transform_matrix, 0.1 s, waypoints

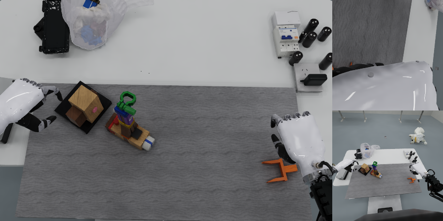R 404 -249 196, 40 50 -77, 82 18 54, 17, tips -55 117 183, -63 160 203, -63 120 151, -83 124 141, -103 129 132. L 439 272 227, 7 -66 -75, 88 -31 36, 37, tips 36 110 188, 38 183 198, 43 127 147, 64 131 139, 85 135 132. Camera 150 3 977, 36 1 -93, 2 -100 0
right matrix: -0.404 0.823 0.400 0.404 0.850 0.176 0.496 -0.249 0.338 0.540 -0.771 0.196; gripper: 0.017; thumb: -0.055 0.117 0.183; index: -0.063 0.160 0.203; middle: -0.063 0.120 0.151; ring: -0.083 0.124 0.141; little: -0.103 0.129 0.132
left matrix: 0.471 0.879 0.070 0.439 0.681 -0.312 -0.662 0.272 -0.560 0.360 -0.746 0.227; gripper: 0.037; thumb: 0.036 0.110 0.188; index: 0.038 0.183 0.198; middle: 0.043 0.127 0.147; ring: 0.064 0.131 0.139; little: 0.085 0.135 0.132

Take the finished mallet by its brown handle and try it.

right matrix: -0.403 0.823 0.400 0.404 0.848 0.172 0.500 -0.249 0.343 0.541 -0.768 0.196; gripper: 0.020
left matrix: 0.461 0.876 0.143 0.428 0.723 -0.277 -0.633 0.302 -0.515 0.395 -0.761 0.227; gripper: 0.043; index: 0.038 0.182 0.198
